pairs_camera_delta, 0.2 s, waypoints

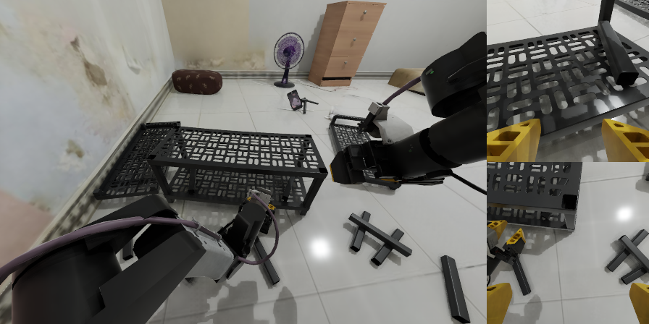R 244 26 323, -6 35 94, 100 1 6, 94. L 63 146 547, 38 -31 87, 91 29 -30, 47. Camera 547, 3 -76 -65

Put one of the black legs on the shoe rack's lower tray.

R: position x=+0 y=+0 z=+0 | L: position x=+30 y=+5 z=-12 rotation rx=-0.3 ry=+0.6 rz=+0.1 grip=-1
